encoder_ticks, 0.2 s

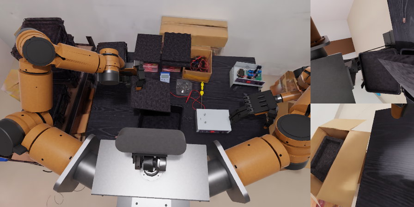R joints -25 23 110 48 -142 -97 30, 272 -598 115, -42 -34 -84, -48 -71 52, 150, tips -94 -46 167, -184 -206 115, -158 -228 112, -37 -90 44, -18 -109 36. L joints -50 80 55 -100 -123 36 -86, 365 119 266, -87 -28 -40, 24 46 -85, 0, tips -98 85 137, -90 101 129, -44 76 96, -37 90 42, -18 109 35. Camera -141 -19 1194, 42 3 -91, 5 -100 -1
1763,2315,3301,2592,430,945,2393,150,-94,-46,167,-184,-206,115,-158,-228,112,-37,-90,44,-18,-109,36,1480,2954,2676,912,649,2457,1072,0,-98,85,137,-90,101,129,-44,76,96,-37,90,42,-18,109,35

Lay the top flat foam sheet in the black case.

1763,2315,3301,2592,430,945,2393,150,-94,-47,167,-184,-207,115,-158,-227,112,-37,-90,43,-18,-109,36,1485,2960,2658,914,653,2468,1099,0,-97,85,137,-90,101,129,-44,76,96,-37,91,42,-18,109,36
